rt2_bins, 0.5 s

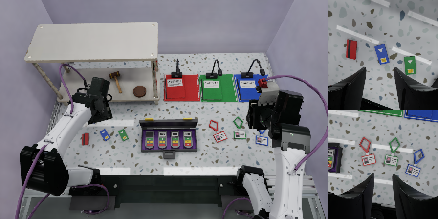R 199 -310 246, 74 11 -67, 14 -99 0, 29. L 256 290 127, 39 26 -88, 35 -93 -12, 49. Camera -176 -5 964, 49 2 -87, 0 -100 -2

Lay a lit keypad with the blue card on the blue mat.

0 128 128 128 128 128 128 168 127 140 126 118 123 158 111
